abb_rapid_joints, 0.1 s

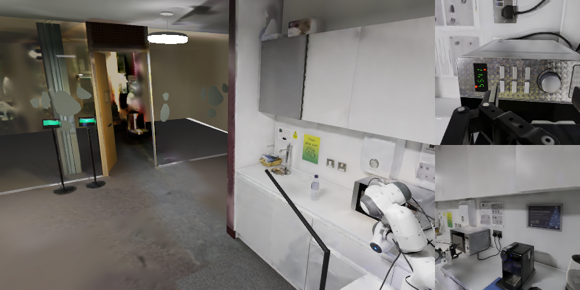R joints -40 -30 98 -157 -117 117 90, 263 -440 121, 3 -99 12, 0 -12 -99, 87. Camera -409 1308 1060, 84 -47 -27, -49 -87 0
MoveAbsJ [-39.9,-29.6,98.3,-157.5,-117.3,117.1,89.8], vmax, fine, tool0;
g_MoveTo 87.4;

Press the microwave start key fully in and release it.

MoveAbsJ [-40.1,-28.9,98.2,-157.4,-117.4,117.0,89.4], vmax, fine, tool0;
g_MoveTo 87.6;
